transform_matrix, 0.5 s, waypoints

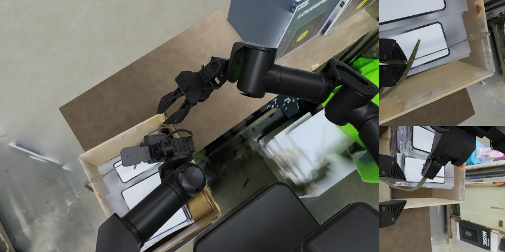R 561 87 341, 5 74 -68, 100 -6 1, 32. L 517 205 271, 28 28 -92, 90 -41 15, 5. Camera 287 183 1262, 21 -15 -97, -57 -82 0
right matrix: 0.039 0.998 0.051 0.561 0.675 -0.064 0.735 0.087 0.737 0.006 -0.676 0.341; gripper: 0.032
left matrix: 0.339 0.898 0.280 0.517 0.866 -0.414 0.280 0.205 0.368 0.148 -0.918 0.271; gripper: 0.005

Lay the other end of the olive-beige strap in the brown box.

right matrix: 0.214 0.945 0.249 0.545 0.613 -0.328 0.719 -0.012 0.761 -0.001 -0.649 0.390; gripper: 0.034
left matrix: 0.339 0.898 0.280 0.517 0.866 -0.414 0.281 0.205 0.368 0.148 -0.918 0.271; gripper: 0.000
